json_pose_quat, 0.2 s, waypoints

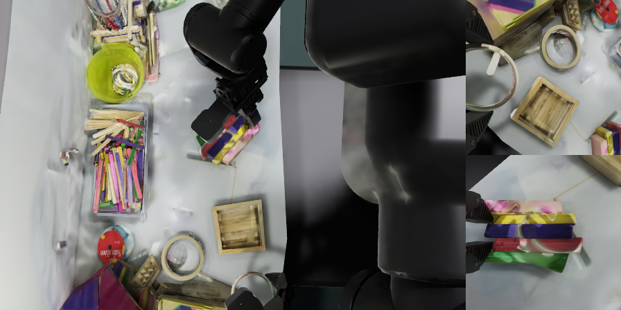R 159 -101 43, -9 6 -99, 78 -61 -11, 25. L 125 285 107, 24 -24 -94, -71 -70 0, 86. Camera 171 161 1131, 1 -15 -99, -100 -5 0
{"right": {"position": [0.159, -0.101, 0.043], "rotation": [0.048, -0.897, -0.439, 0.025], "gripper": 0.025}, "left": {"position": [0.125, 0.285, 0.107], "rotation": [0.066, 0.909, -0.379, 0.158], "gripper": 0.086}}

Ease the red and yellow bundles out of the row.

{"right": {"position": [0.171, -0.084, 0.043], "rotation": [0.048, -0.897, -0.439, 0.024], "gripper": 0.024}, "left": {"gripper": 0.072}}
